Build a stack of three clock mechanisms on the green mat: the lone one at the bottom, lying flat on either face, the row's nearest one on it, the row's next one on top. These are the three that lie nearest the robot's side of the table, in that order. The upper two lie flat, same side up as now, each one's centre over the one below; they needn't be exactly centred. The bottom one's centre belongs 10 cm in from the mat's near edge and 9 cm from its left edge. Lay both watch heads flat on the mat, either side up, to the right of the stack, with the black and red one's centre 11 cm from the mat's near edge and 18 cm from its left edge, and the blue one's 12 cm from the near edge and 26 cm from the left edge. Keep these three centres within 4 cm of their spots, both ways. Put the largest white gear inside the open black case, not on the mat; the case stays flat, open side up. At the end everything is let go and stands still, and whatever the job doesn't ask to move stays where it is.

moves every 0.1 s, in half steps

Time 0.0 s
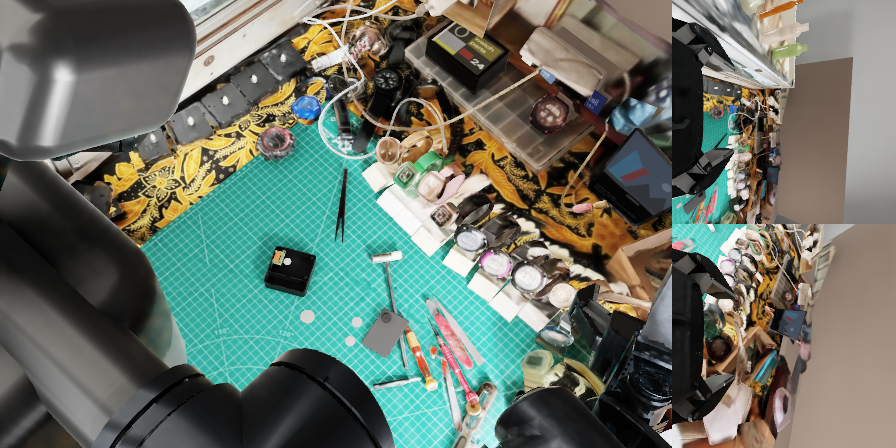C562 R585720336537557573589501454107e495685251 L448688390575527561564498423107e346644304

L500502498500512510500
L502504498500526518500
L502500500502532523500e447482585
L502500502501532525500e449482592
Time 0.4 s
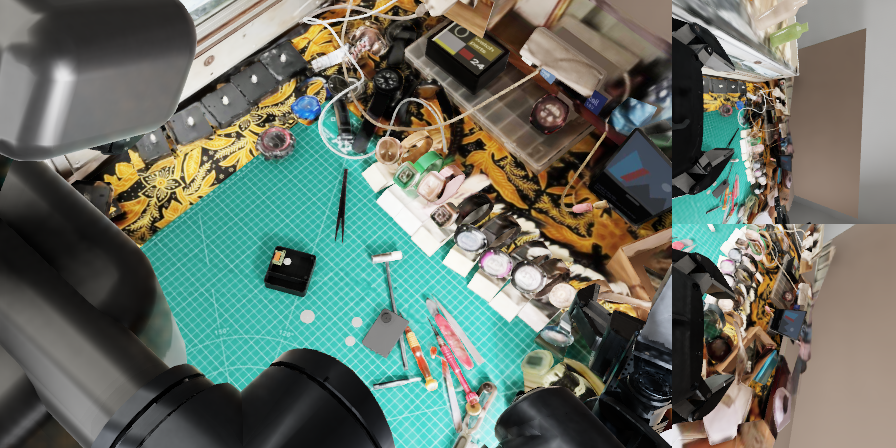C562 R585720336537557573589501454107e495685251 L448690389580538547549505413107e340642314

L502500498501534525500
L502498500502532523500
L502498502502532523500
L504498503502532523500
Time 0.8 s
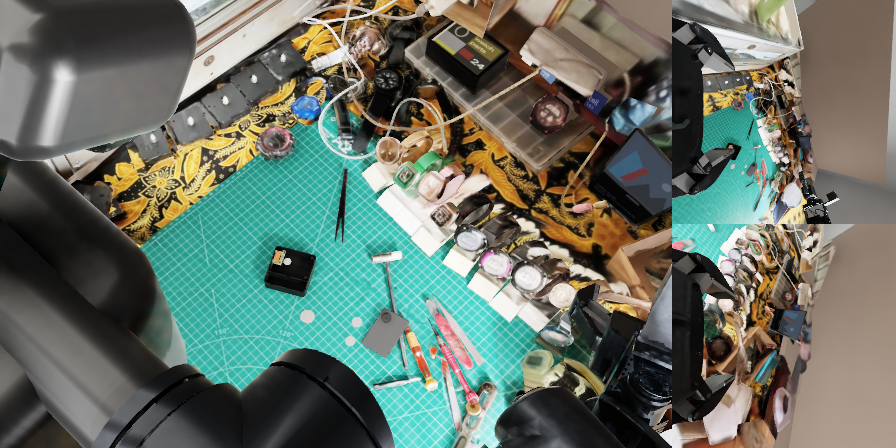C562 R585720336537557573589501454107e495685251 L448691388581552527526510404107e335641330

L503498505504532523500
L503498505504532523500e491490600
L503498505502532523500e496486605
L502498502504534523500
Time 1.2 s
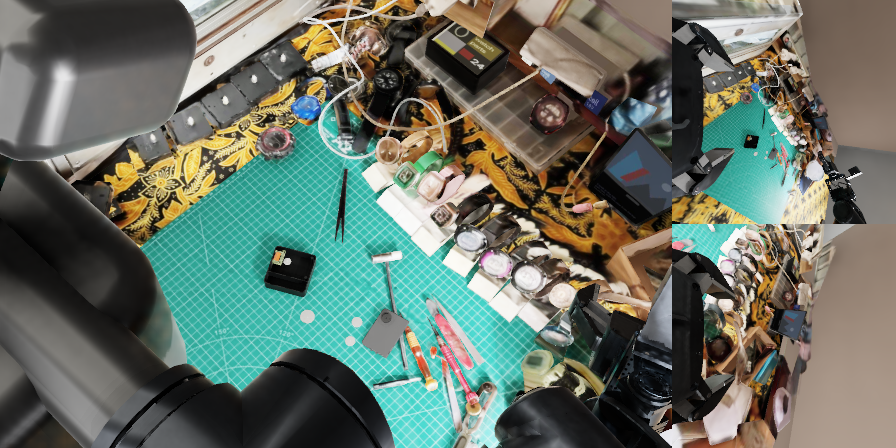C562 R585720336537557573589501454107e495685251 L448692388575566509501512401107e333639349

L503500505504534523500
L504500503502532523500
L501500504502532523500
L501502504502532523500
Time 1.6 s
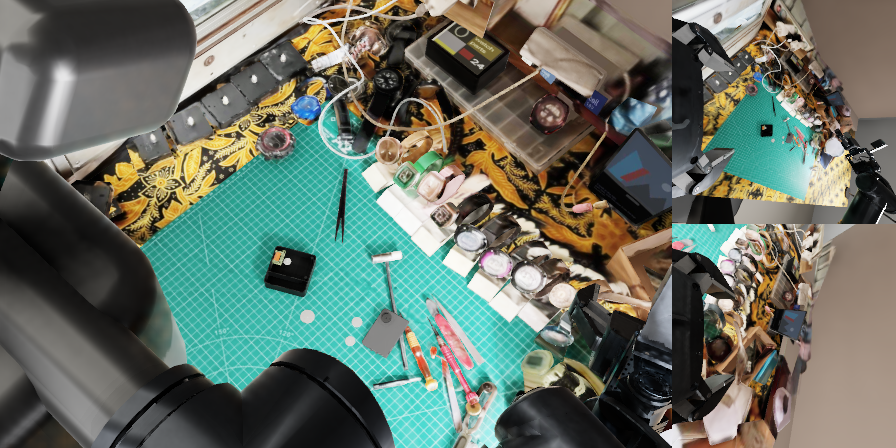C562 R585720336537557573589501454107e495685251 L448693387562578492475510404107e337635369

L501502506502532523500
L501502504502532523500
L501504504501532525500e550440597
L499504504501532525500e557432593
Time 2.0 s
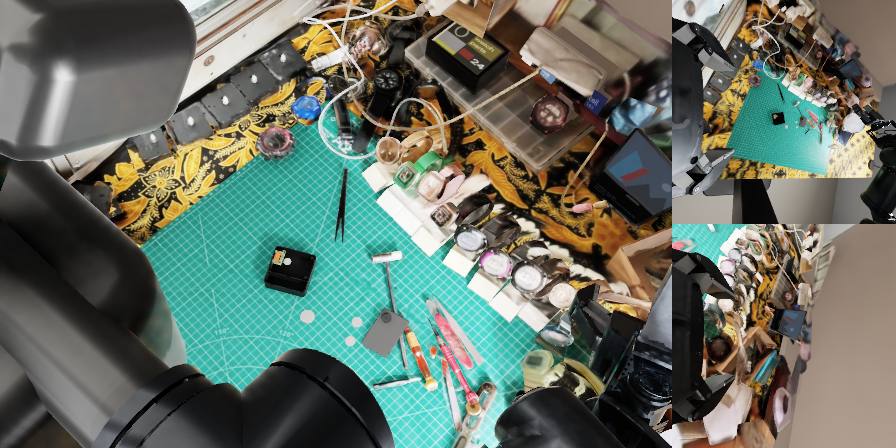C562 R585720336537557573589501454107e495685251 L448694387547586480455504411107e344626387

L499504504501532525500
L500506502501532525500
L499508504502532523500
L498512502502530523500
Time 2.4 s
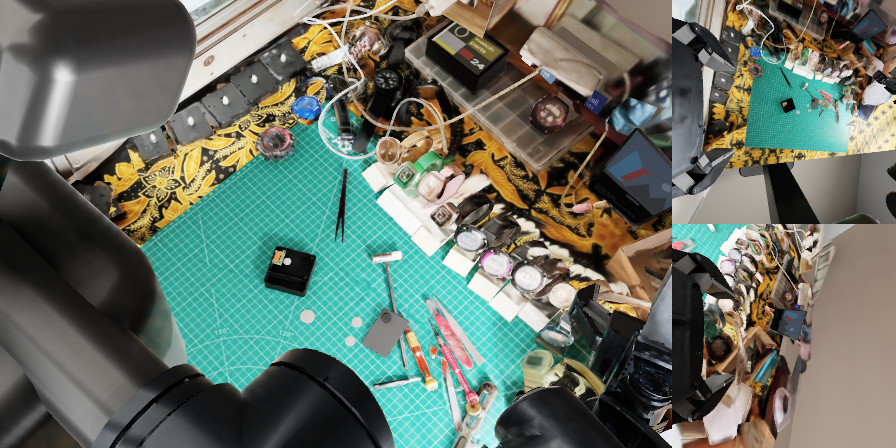C562 R585720336537557573589501454107e495685251 L448695387524593472434494425107e360612403

L492540500510518520500
L484564497517506518500
L479562492515504517500
L477560493511504514500
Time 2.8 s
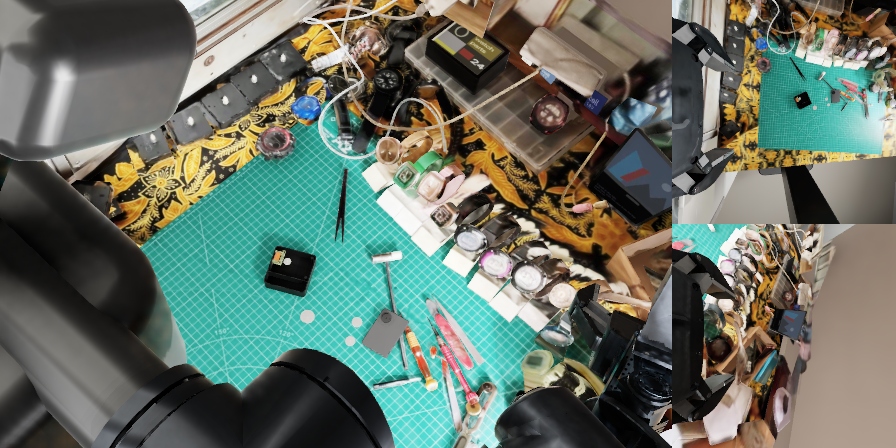C562 R585720336537557573589501454107e495685251 L446705388512598482431495428107e374607411

L474564497512504513500
L466570495514502513500
L475548493508502510500
L473548493506504509500
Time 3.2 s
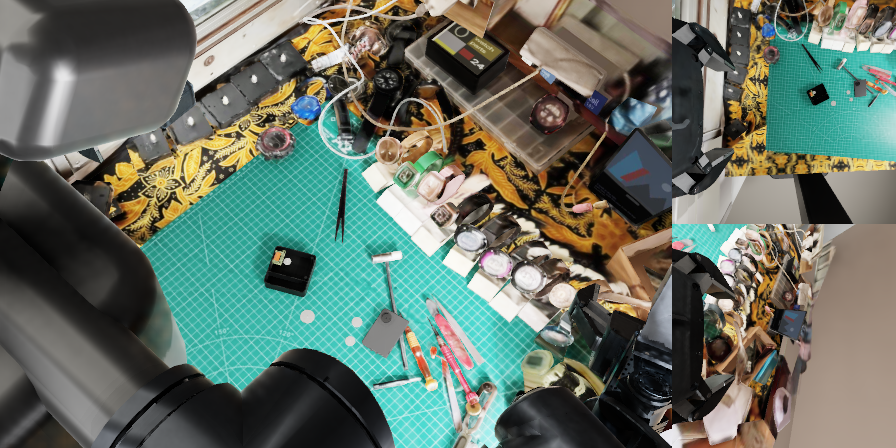C562 R585720336537557573589501454107e495685251 L441717388505599490430496429107e383609414

L469558500512502511500
L460568496513502515500
L473546493508502510500
L473548493510504510500
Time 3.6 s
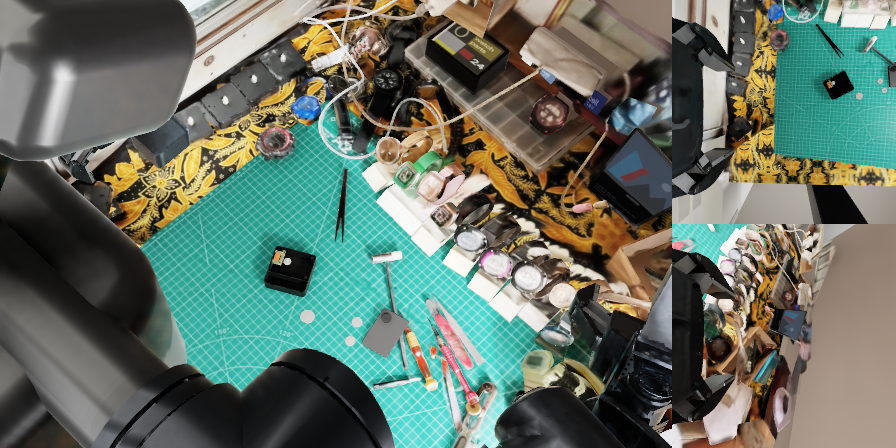C562 R585720336537557573589501454107e495685251 L435728388498600500429498430107e390616416

L472554499514504511500
L469554492512502513500
L475544493508502510500
L485530493505502507500
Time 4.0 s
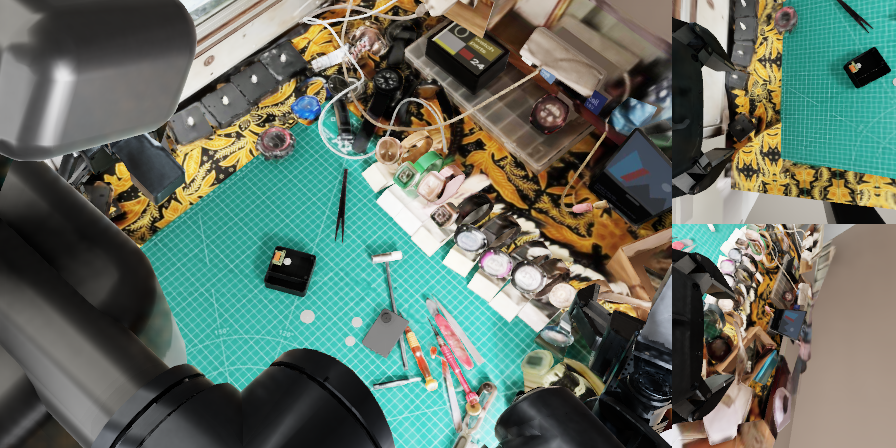C562 R585720336537557573589501454107e495685251 L431736388492599508428499431107e397623416

L486524497505500505500
L490522498505500505500
L488520498503500505500e523514498
L492516498504502503500e523508498
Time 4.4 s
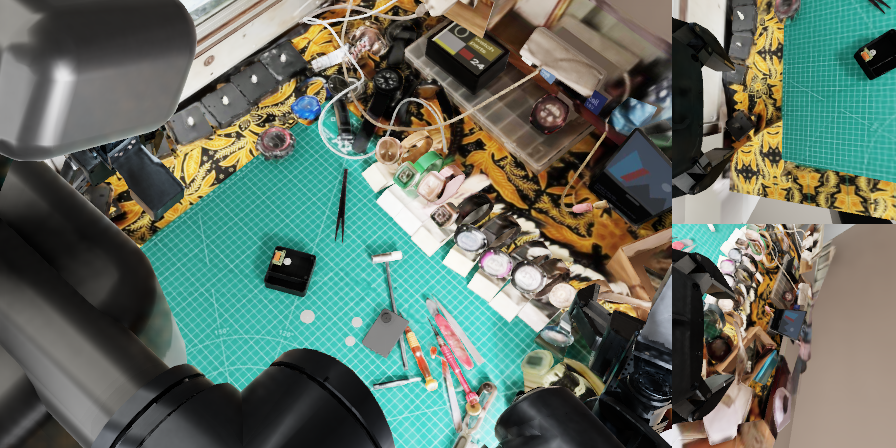C562 R585720336537557573589501454107e495685251 L428741388489599512428500431107e401628416

L491514502503502505500
L490514500503500505500
L490516498504500503500
L493516496504500503500
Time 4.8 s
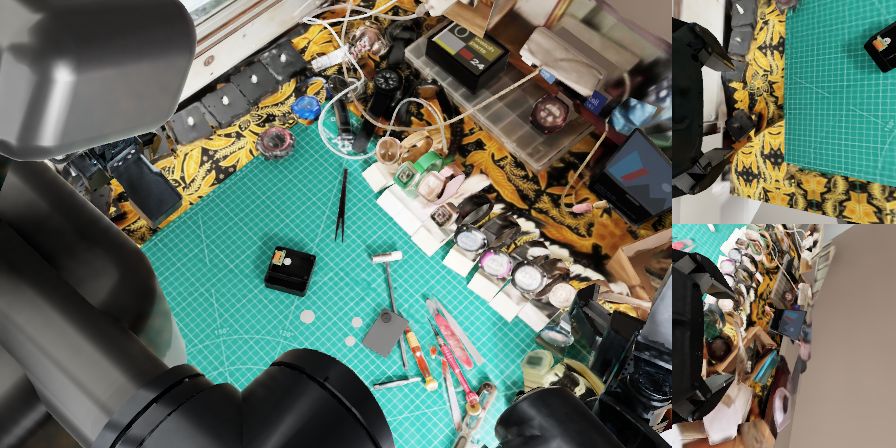C562 R585720336537557573589501454107e495685251 L427743388486598515427500431107e403630415

L494508497
hold
Le510494502
Le510494502
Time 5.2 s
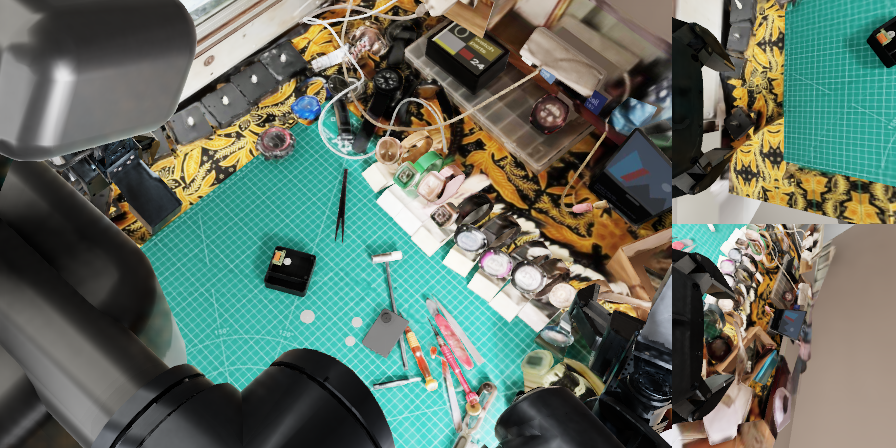C562 R585720336537557573589501454107e495685251 L426744387486598515427500431107e404631415

L501500504
hold
hold
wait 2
L492504498502516500484
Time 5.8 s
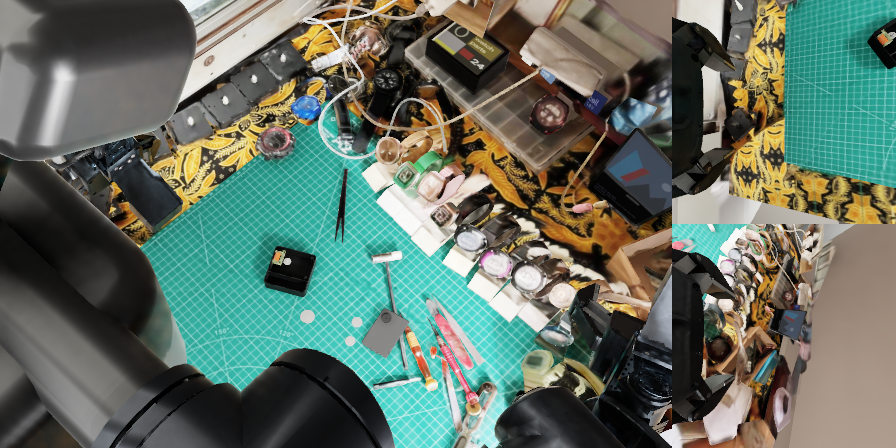C562 R585720336537557573589501454107e495685251 L426744388486598515427500431107e405630415

L486508497506532503484
L475512491505538505471
L473512491506538503480
L469512490506536503488
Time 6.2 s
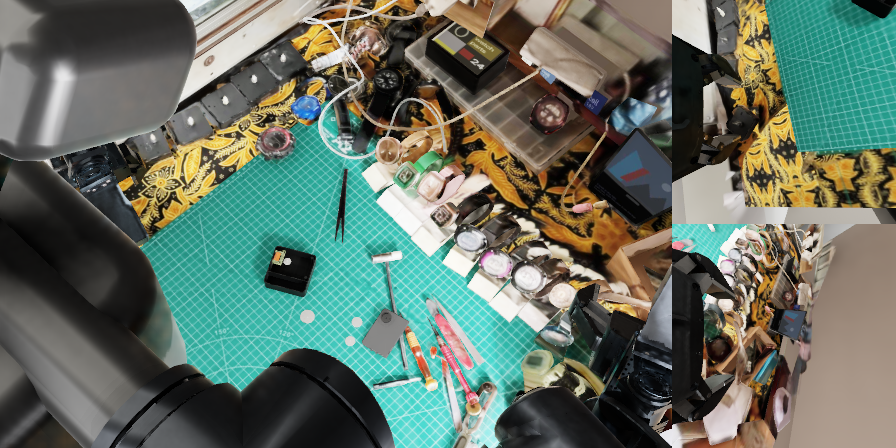C562 R585720336537557573589501454107e495685251 L423747387490597524411502454076e412631414

L469514490506538503500
L471514490505538505500e551512488
L473514491505538505500e554514486
L481512494506538503500
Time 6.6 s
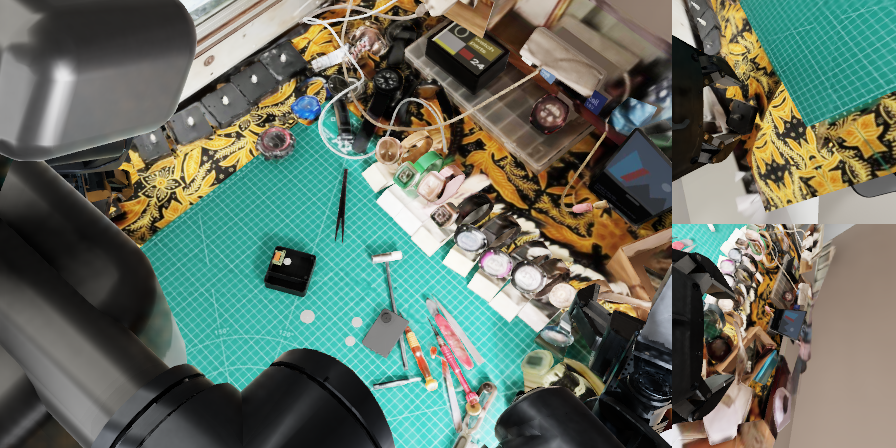C562 R585720336537557573589501454107e495685251 L419749386496595530402502480075e421634412

L479512494505538505500
L483510493505538505500
L487510495506538503500
L489512494502522502500
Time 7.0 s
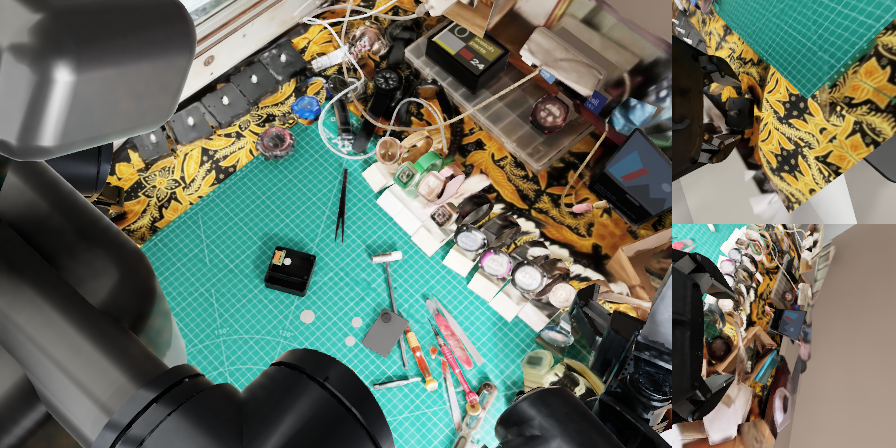C562 R585720336537557573589501454107e495685251 L417751386502594534400501505075e429638408

L489514496500506502500e519512487
L496516499e514510489
L498516500
L496516499
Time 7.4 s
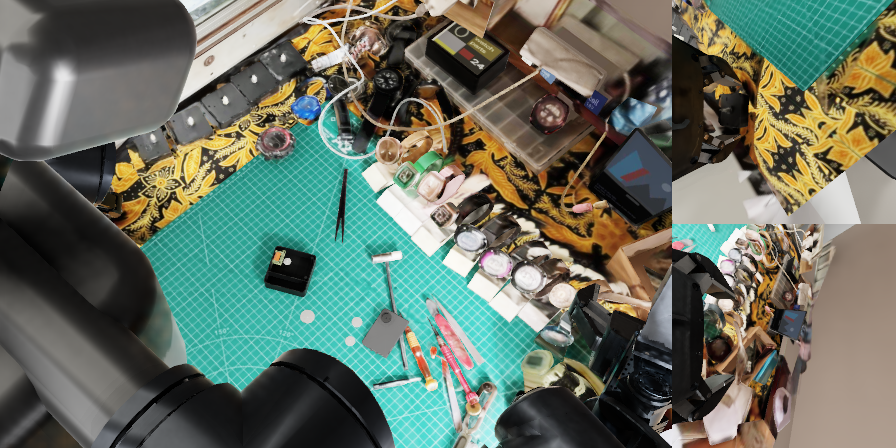C562 R585720336537557573589501454107e495685251 L416754386502594534400500506075e431640406

L498514500
L498508500500502502460
L498502498500502500460
L500500498500500500460
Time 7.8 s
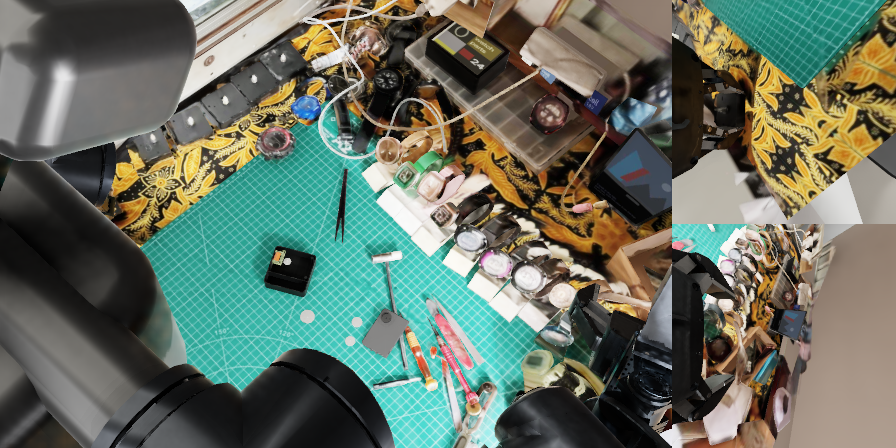C562 R585720336537557573589501454107e495685251 L415756386502594534400500507051e432641405

L498500498500500500460
L500500498500500500460
L500500498500500500460
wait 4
L505498495
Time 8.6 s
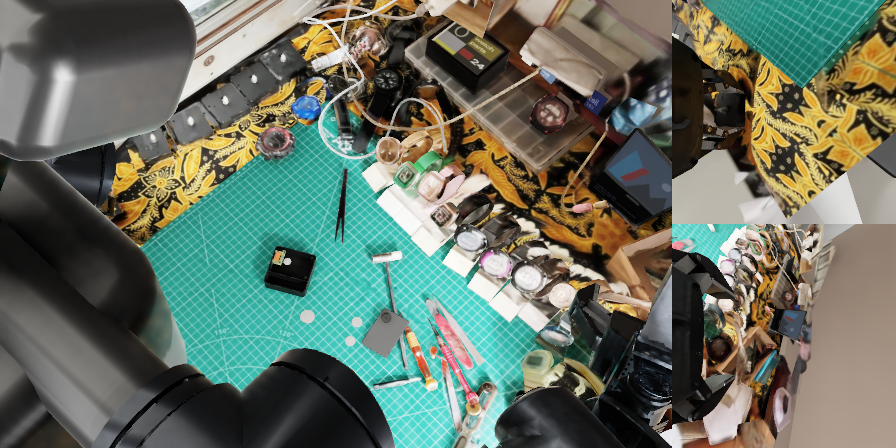C562 R585720336537557573589501454107e495685251 L416755386502594534400500507052e431641405

L508494491
L511472488500494500490
L511450488500486500490
L533452478498476498490
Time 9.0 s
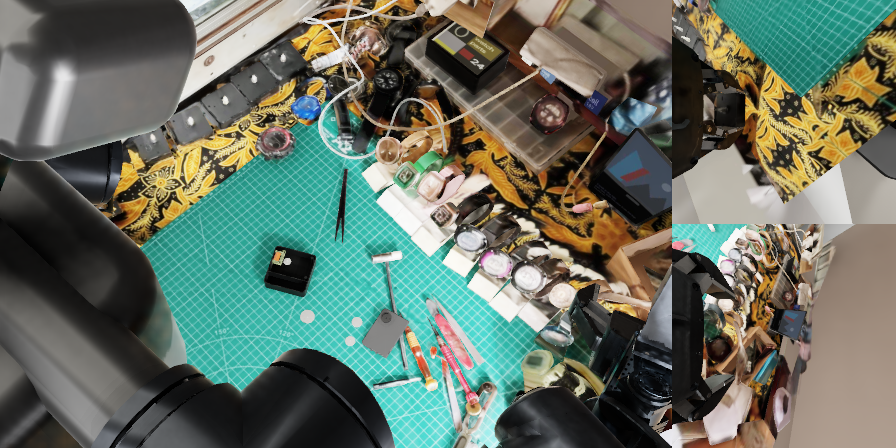C562 R585720336537557573589501454107e495685251 L417749383498594535400498500052e430640407

L554462466499468496490
L549476469499476496490e507500497
L548490463496480497490e525510487
L562496465500478498490
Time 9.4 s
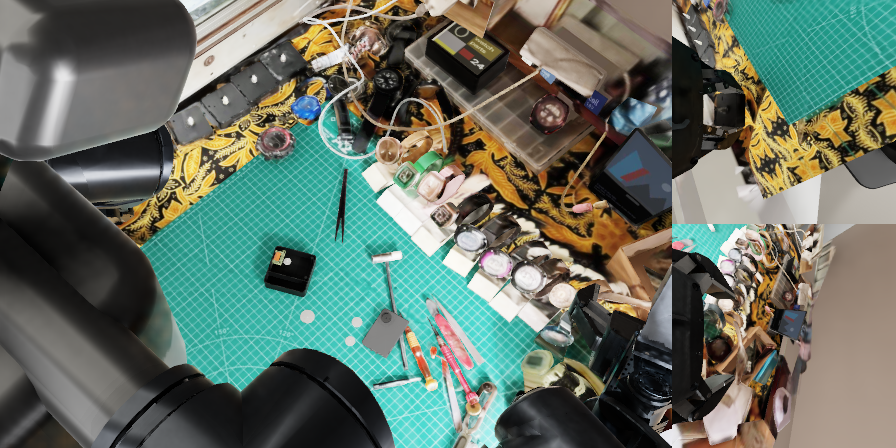C562 R585720336537557573589501454107e495685251 L425744377492594534402498482052e431640406

L569498461501476496490
L564502453499474496490e528530473
L565504452498472498490e545518468
L569504461501474496490
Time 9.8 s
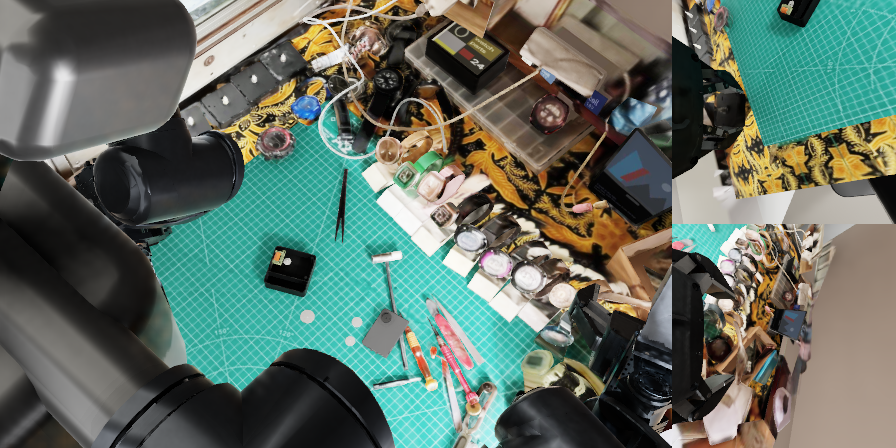C562 R585720336537557573589501454107e495685251 L438744368487594532407499464052e436646401

L565506460500474498490
L561508457500474500490e562494463
L561508459500476498490e568480462
L543504486503488496490
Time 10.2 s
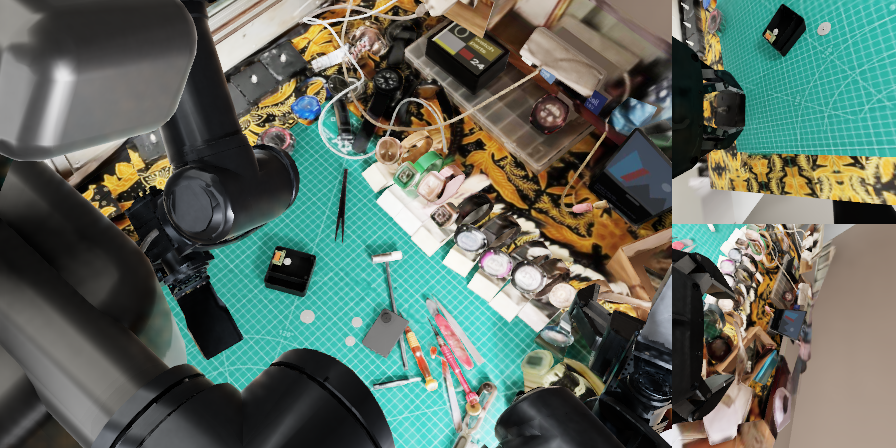C562 R585720336537557573589501454107e495685251 L449745359482594528414499448052e446646394

L528514493502486498490
L523524488502480500490
L523524484500480498490e518506479
L519520487500484498490e515504485
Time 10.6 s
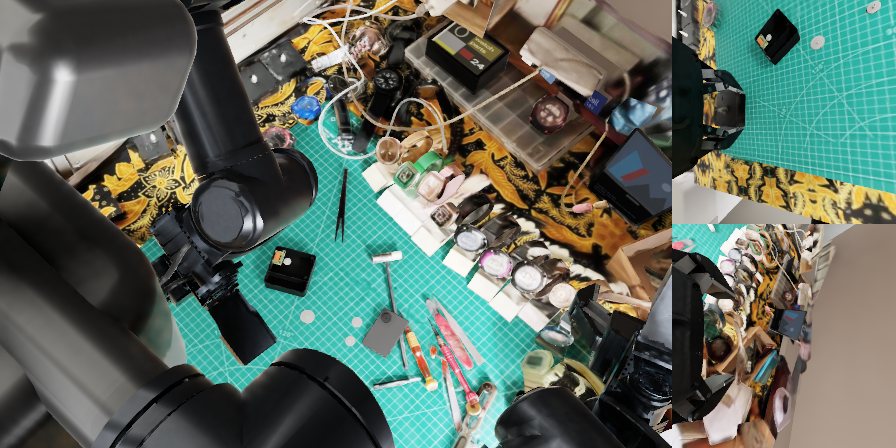C562 R585720336537557573589501454107e495685251 L453749356479594526422500438052e449647391

L511512498502490500490
L504514501502494500490
L500516498
L500516500500496500490
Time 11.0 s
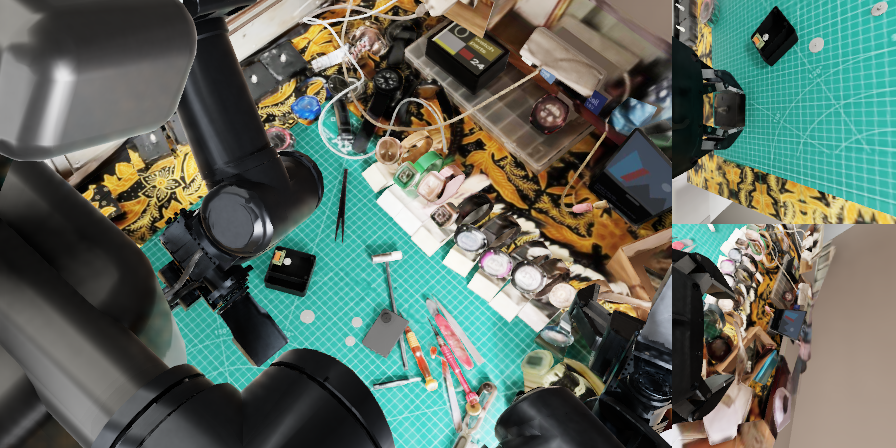C562 R585720336537557573589501454107e495685251 L454752356478594526424500435052e450649389

L500516500
L500516502
L500514500500498500490
L500508500
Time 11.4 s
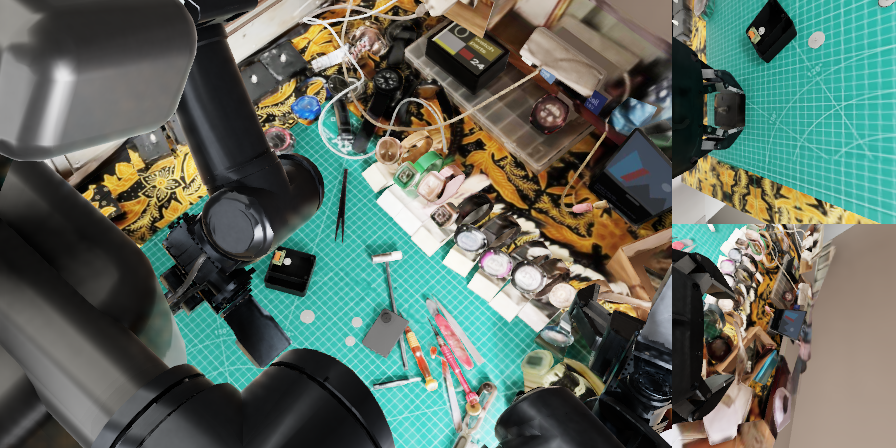C562 R585720336537557573589501454107e495685251 L454754356477594525425500433052e449650388

hold
hold
hold
L500502502500500500518
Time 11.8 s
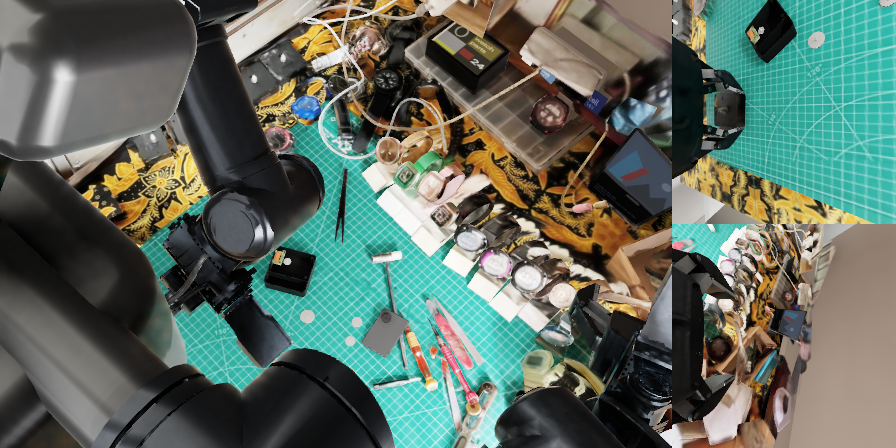C562 R585720336537557573589501454107e495685251 L454755356477594525426500433052e449650388

L500500502500500500518
L498500502500500500515
hold
hold
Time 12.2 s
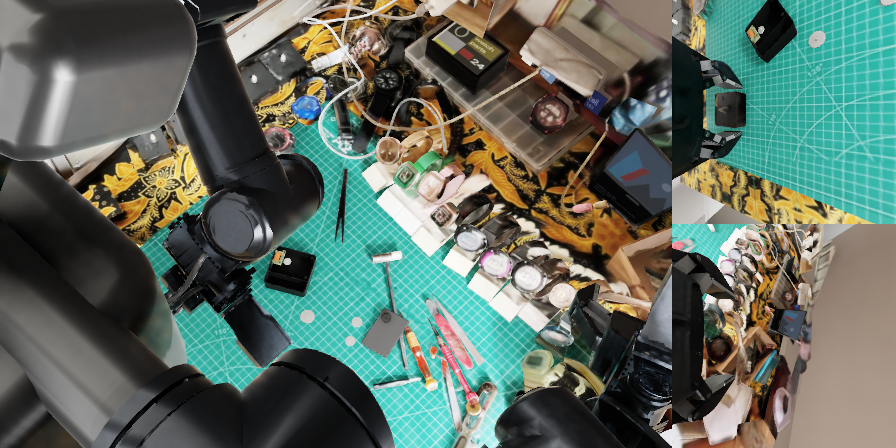C562 R585720336537557573589501454107e495685251 L454755356477594525426500433068e449650388

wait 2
L500474502500502500500
L500446502500506500500
L496450530498512498500
L487466555496516497500
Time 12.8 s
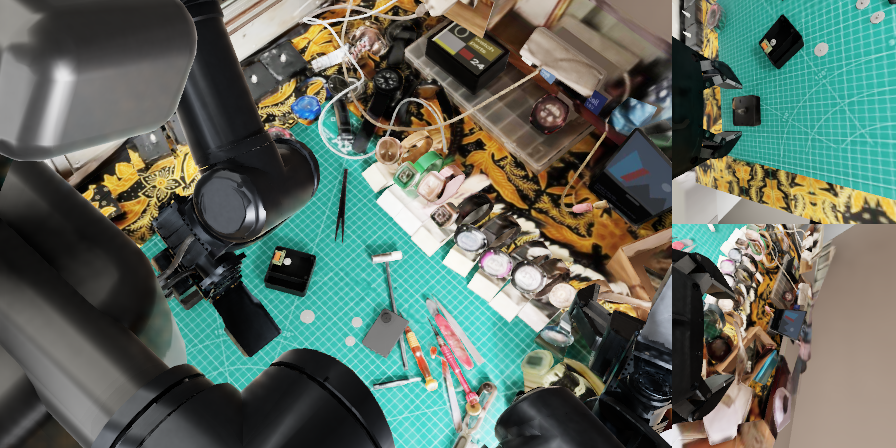C562 R585720336537557573589501454107e495685251 L453747360479594526421499438068e448645393

L479472563498514498500
L479480563498512498500
L475488566498510500500e478444540
L470492570498510500500e481438537
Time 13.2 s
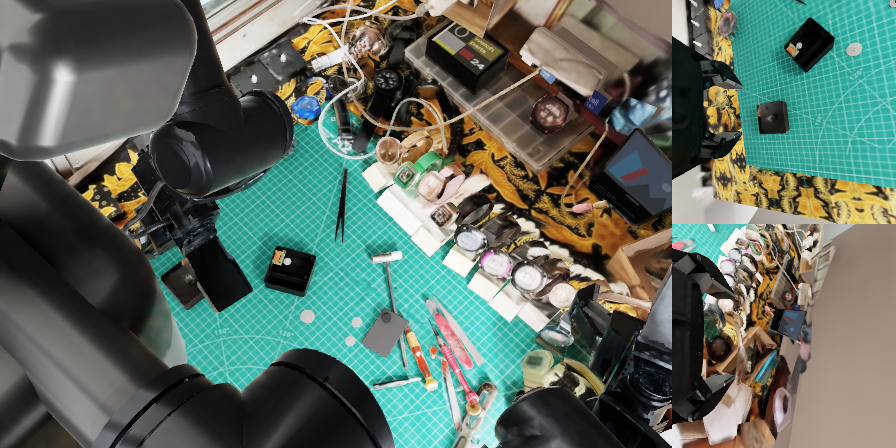C562 R585720336537557573589501454107e495685251 L449745370482595525417499444068e442638401

L484492550502508498500
L480494549502506500500
L479498557498510500500
L471496574498512500500
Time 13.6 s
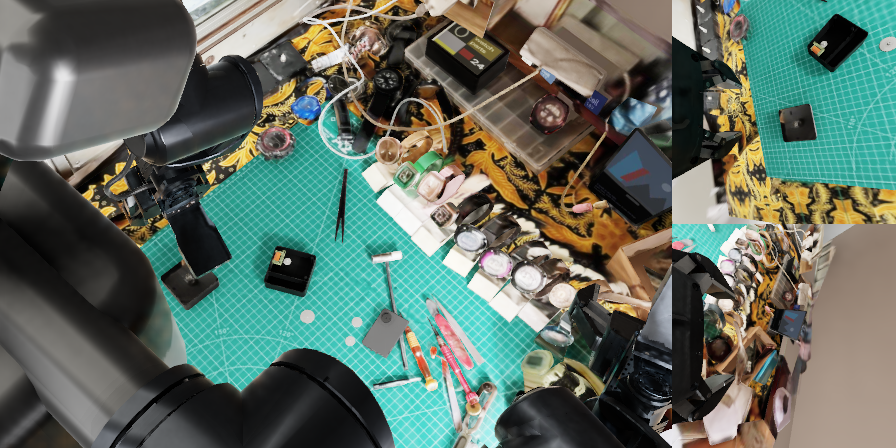C562 R585720336537557573589501454107e495685251 L445744381485596525413500450068e437630407

L479496547500508500500
L479500547502506500500
L482506549498508500500
L475504556500508502500
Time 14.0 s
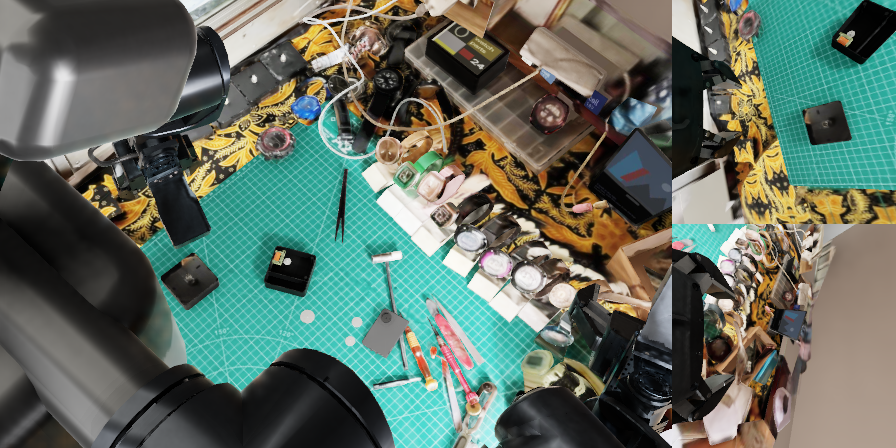C562 R585720336537557573589501454107e495685251 L441745392488596525410500457068e433623410

L481502547502508500500
L486500530
L489500524500502500500
L491504523498504500500
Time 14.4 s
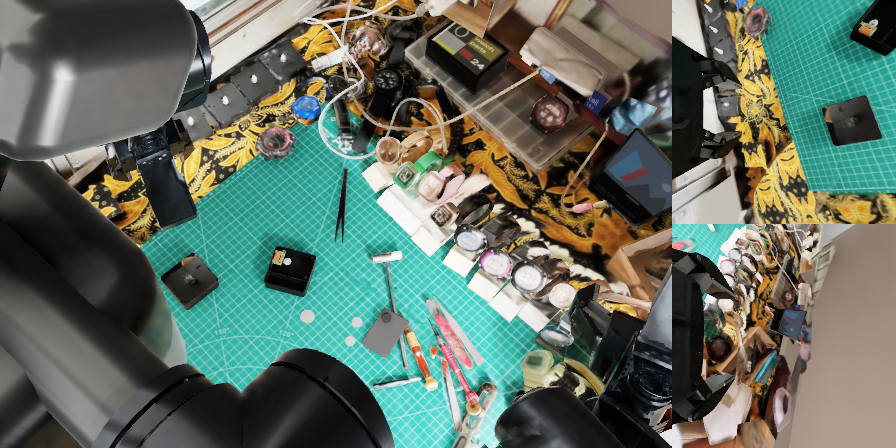C562 R585720336537557573589501454107e495685251 L439745398489596525408500460068e431619411

L489504522
L492502519502502500500
L495502517
L495502517500502500500
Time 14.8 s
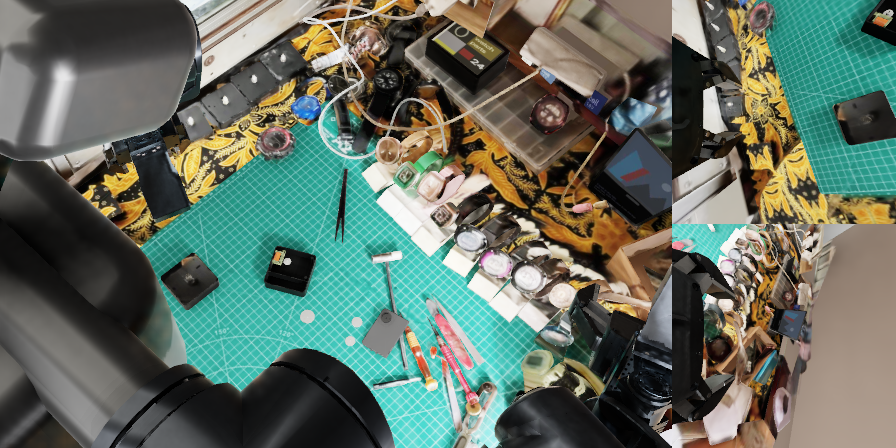C562 R585720336537557573589501454107e495685251 L437746401489596525408500462068e430618412

L495502517
L495502515500502500500
L498500510
L499498506
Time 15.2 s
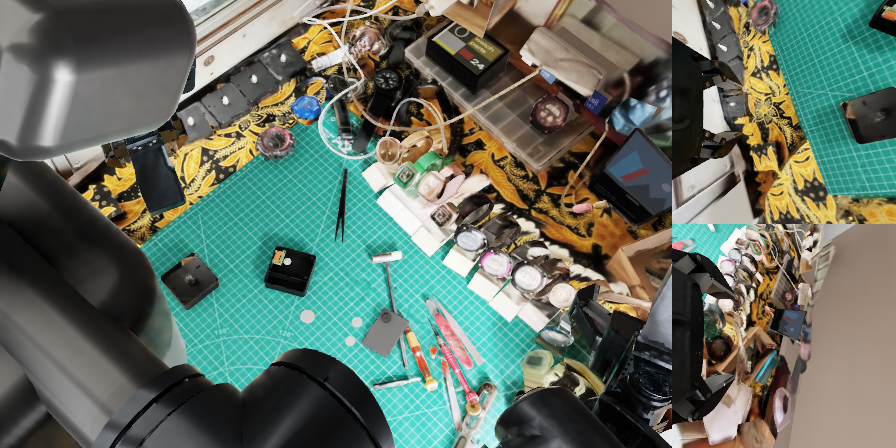C562 R585720336537557573589501454107e495685251 L436747403490596525407500463068e430617412

L501500504
hold
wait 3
L498512502
L495524503
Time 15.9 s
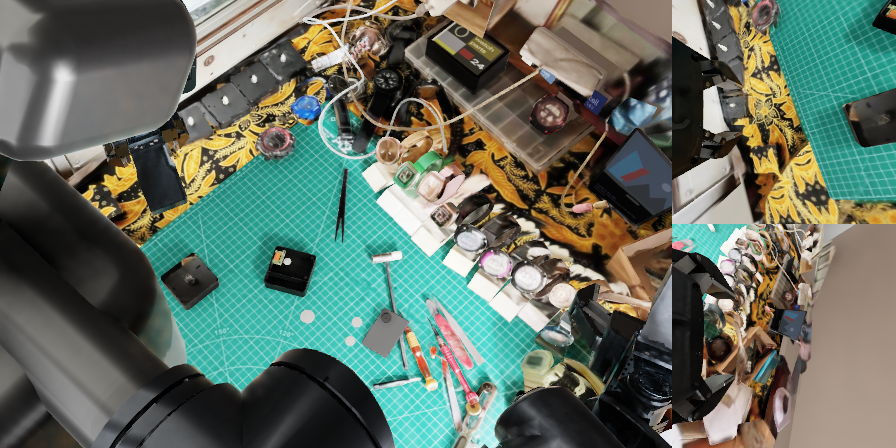C562 R585720336537557573589501454107e495685251 L436748404490596525407500463068e430618412

L493526503
L496516501500498500500
L498514500
L500514498
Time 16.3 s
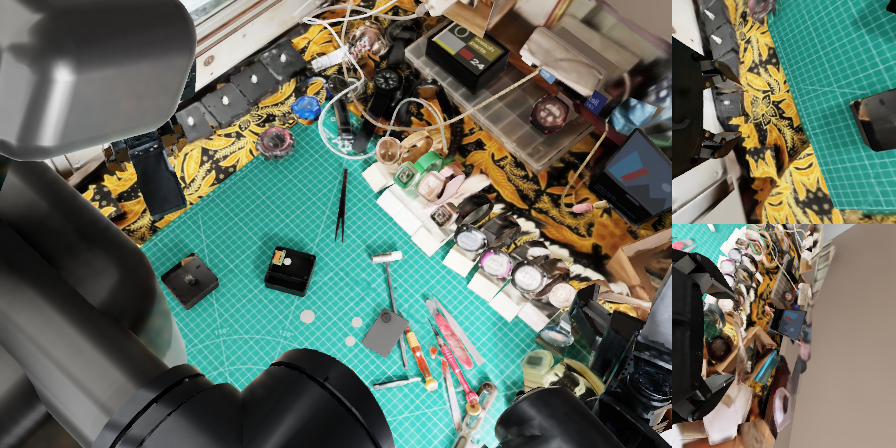C562 R585720336537557573589501454107e495685251 L435752405489596525408500462068e430621412

L502516498
L504516499
L502516498
L502512498
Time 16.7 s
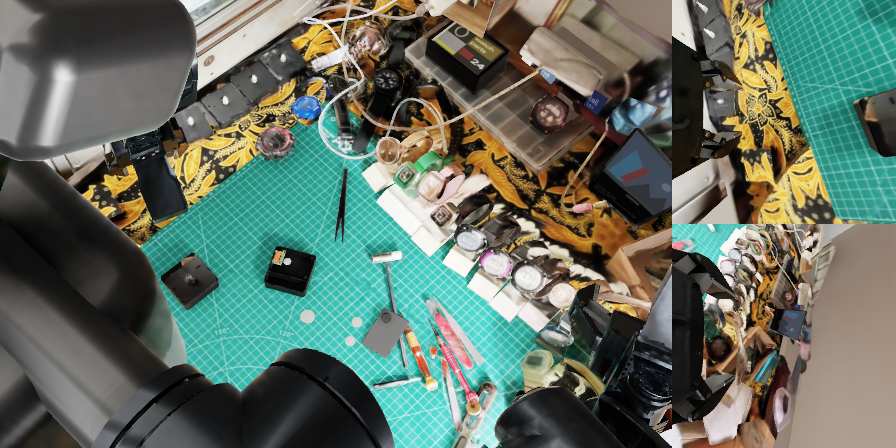C562 R585720336537557573589501454107e495685251 L435755405489596525408500462068e430624411

L502504498500500500460
L504500499500500500460
L502500498500500500460
L502500498500500500460
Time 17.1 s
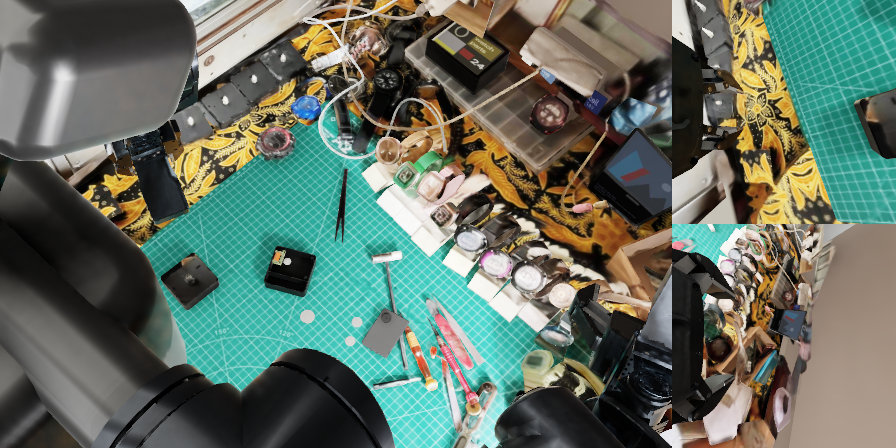C562 R585720336537557573589501454107e495685251 L435755405489596525408500462052e430624411

L502500498500500500460
L502500498500500500460
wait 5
L508498491
L513494484
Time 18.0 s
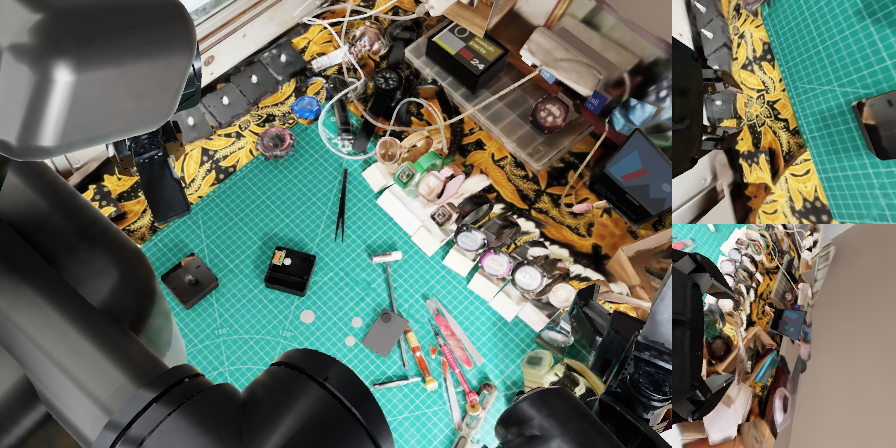C562 R585720336537557573589501454107e495685251 L436755404489596525408499462052e431624411

L513470484
L511448488500496500490
L521438467500488498490
L532440439501482496490
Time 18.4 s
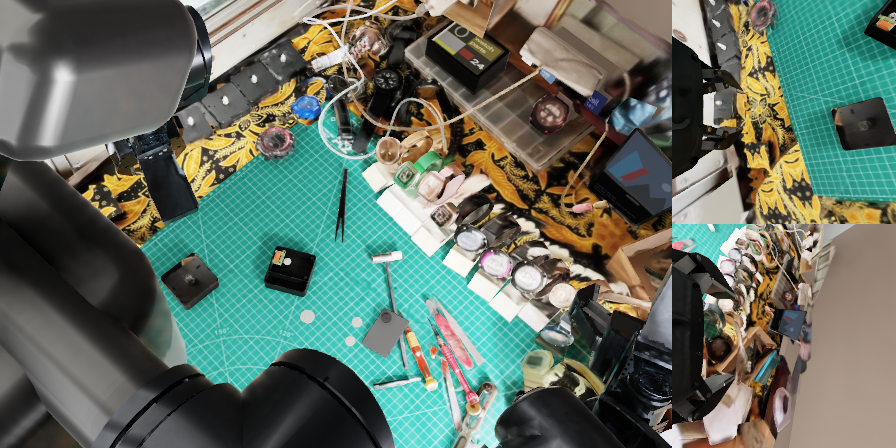C562 R585720336537557573589501454107e495685251 L438745398486596525410499456052e431620411

L537464426498486498490
L535486425496490497490
L529498426498490498490e515548487
L528500428498490498490e520552481
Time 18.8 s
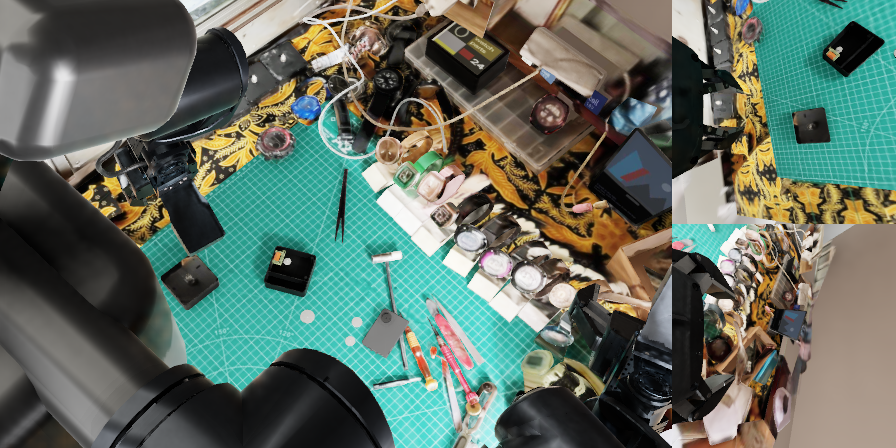C562 R585720336537557573589501454107e495685251 L444741384485596524415500448052e434626409

L529502424498490500490
L528502428498490500490
L528506428498490498490
L528506430500490498490
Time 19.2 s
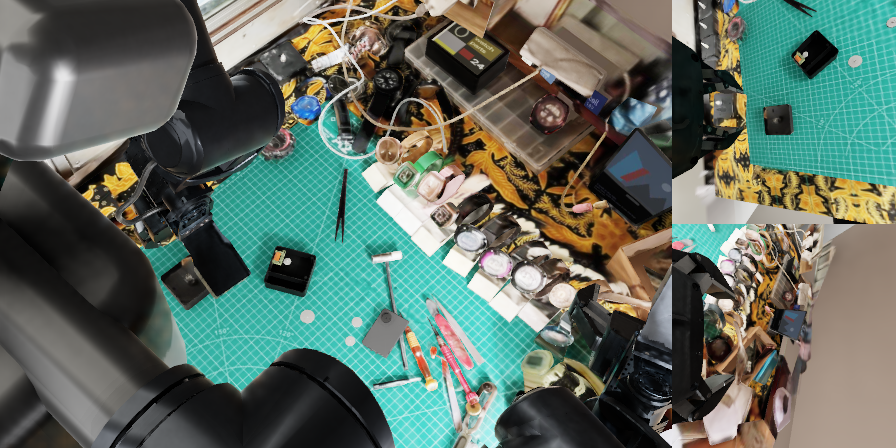C562 R585720336537557573589501454107e495685251 L449741370484596523419500441052e440635404

L528506432498492500490e546522462
L518504459e533506476
L513510474502494500490
L511516474502490500490
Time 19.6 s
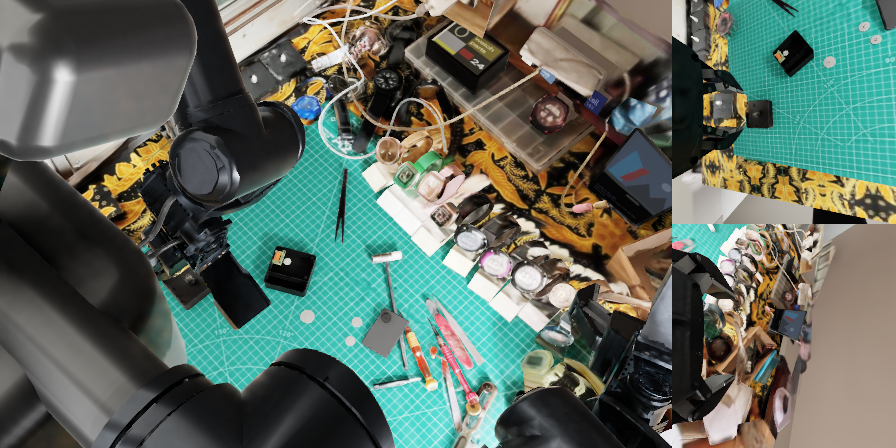C562 R585720336537557573589501454107e495685251 L453743361482596521422500437052e446638398

L512518468500492500490
L509514473
L509512477500496500490
L505508487
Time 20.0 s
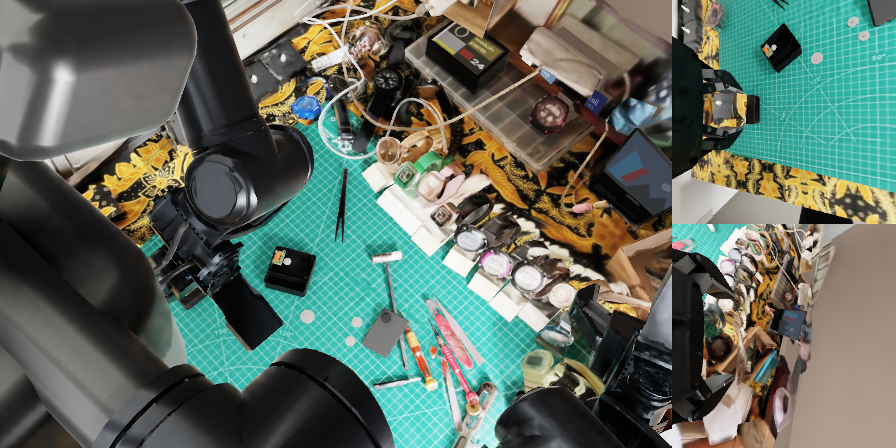C562 R585720336537557573589501454107e495685251 L454746356481596520425499434052e449642394

L503510496e490520498
L502512498e486522499
L498516498500496500490
L500516498
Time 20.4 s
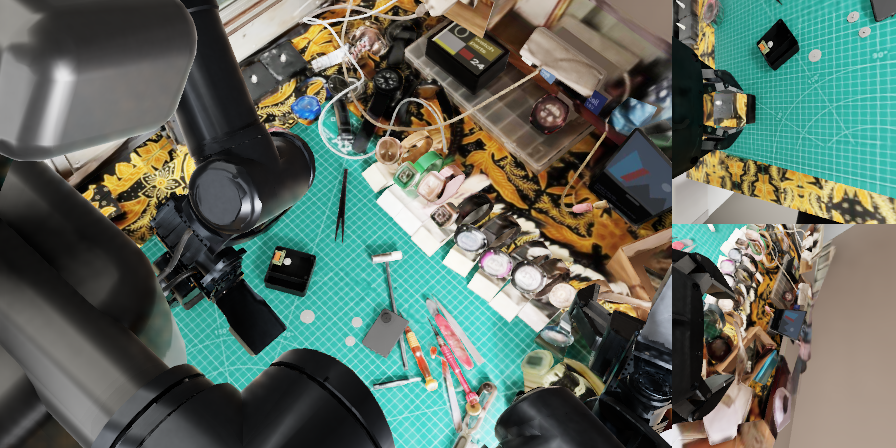C562 R585720336537557573589501454107e495685251 L455748355481596520426499433052e447645394

L500516502
L500510500
L498506502
hold
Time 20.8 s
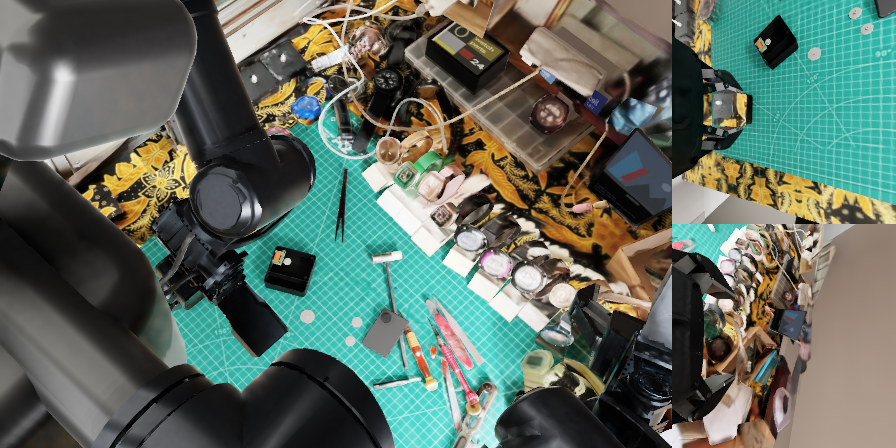C562 R585720336537557573589501454107e495685251 L455750355481596520426499433052e447646393

hold
hold
L500500502500500500517
L500500502500500500517
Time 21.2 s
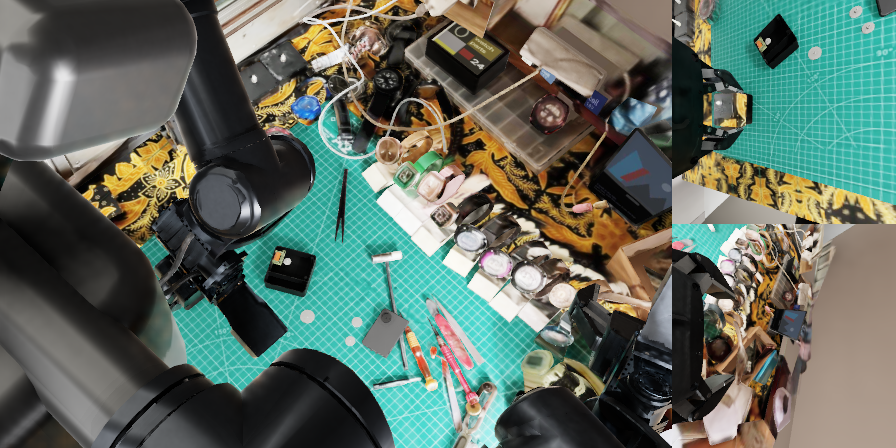C562 R585720336537557573589501454107e495685251 L455750355481596520426499433052e447646393

L500500502500500498515
L500500500500500498505
hold
hold
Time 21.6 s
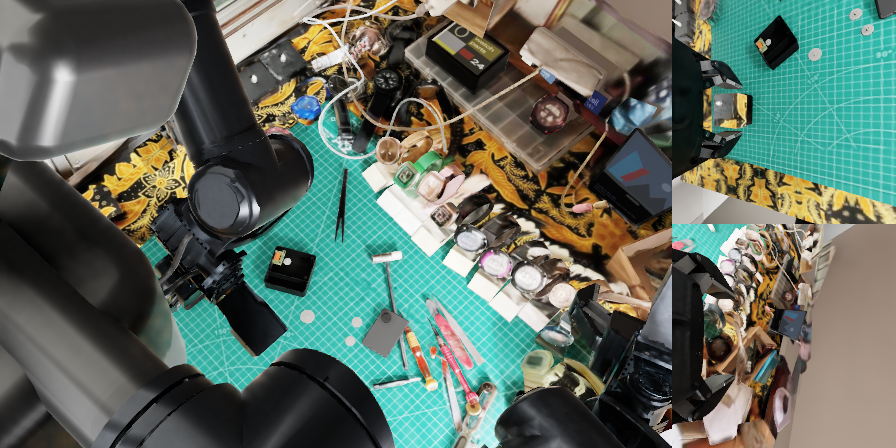C562 R585720336537557573589501454107e495685251 L455750355482596520426500433067e447646393

hold
L500474500
L498450500500502502500
L504454533500508500500
L504468562500512498500
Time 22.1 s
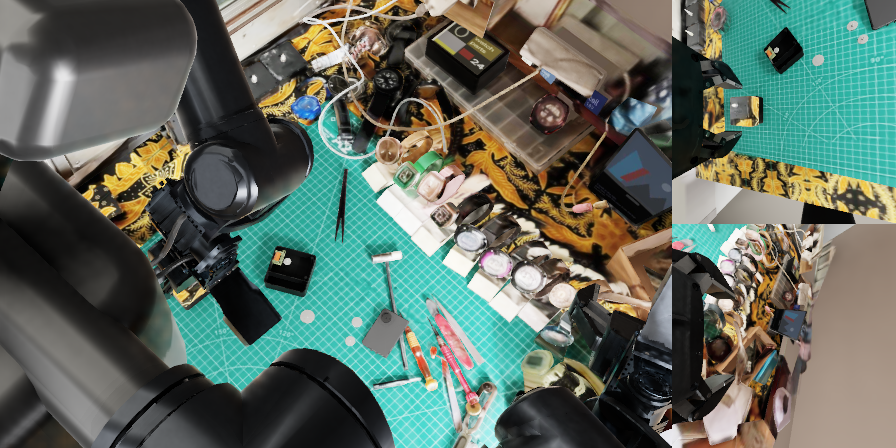C562 R585720336537557573589501454107e495685251 L454743359481596521423499436067e446641397

L499474565500510498500
L500486563500508498500
L499496569500506498500e486450530
L494498572502506500500e491444527
